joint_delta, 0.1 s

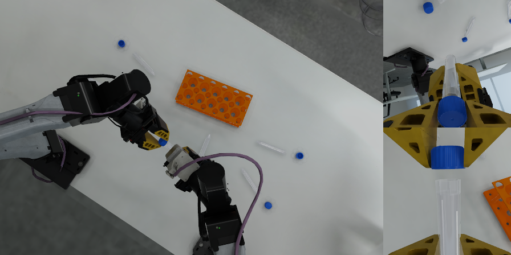R joints 46 68 44 -17 -21 -28, 195 -24 169, 23 76 -61, 97 -18 14, 13. L joints -35 78 63 -42 43 -113, 201 34 208, -6 -78 -62, 92 -28 26, 20. Camera 211 -50 971, 8 5 -100, 55 -84 0

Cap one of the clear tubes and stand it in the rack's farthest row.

R500500500500500500487 L488508495521496499488
